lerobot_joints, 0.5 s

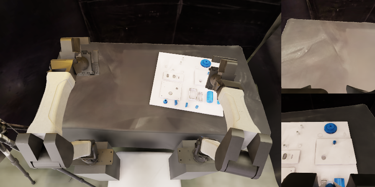R joints -13 67 46 -21 0 0, 310 -324 120, 72 -18 -67, -24 -97 0, 13. L joints -1 73 72 -43 -1 -1, 333 248 212, 72 0 -69, 0 -100 0, 73. Camera -145 14 821, 51 0 -86, -1 -100 -1
{"right_j1.pos": -13.3, "right_j2.pos": 67.0, "right_j3.pos": 46.1, "right_j4.pos": -21.1, "right_j5.pos": 0.2, "right_j6.pos": 0.4, "right_grip.pos": 18, "left_j1.pos": -0.6, "left_j2.pos": 72.8, "left_j3.pos": 72.1, "left_j4.pos": -43.0, "left_j5.pos": -0.7, "left_j6.pos": -0.6, "left_grip.pos": 99}

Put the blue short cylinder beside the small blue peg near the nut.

{"right_j1.pos": -17.7, "right_j2.pos": 51.6, "right_j3.pos": 30.2, "right_j4.pos": -23.0, "right_j5.pos": 0.4, "right_j6.pos": 0.2, "right_grip.pos": 0, "left_j1.pos": -0.6, "left_j2.pos": 72.8, "left_j3.pos": 72.1, "left_j4.pos": -43.0, "left_j5.pos": -0.7, "left_j6.pos": -0.6, "left_grip.pos": 99}
